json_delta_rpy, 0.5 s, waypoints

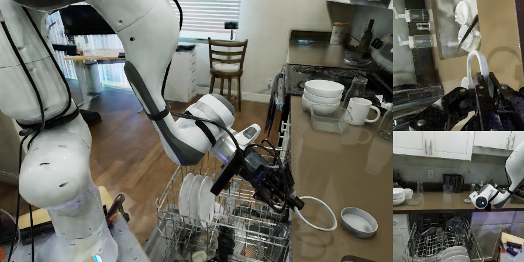R 412 -301 67, 26 -88 -40, -11 39 -92, 10. Camera -30 -507 493, 52 71 -48, 81 -59 1

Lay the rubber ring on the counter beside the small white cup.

{"arm": {"position": {"x": 5.3, "y": -23.2, "z": -26.0}, "rotation": {"roll": 0.4, "pitch": 0.4, "yaw": 0.2}, "grip": 0.00}}
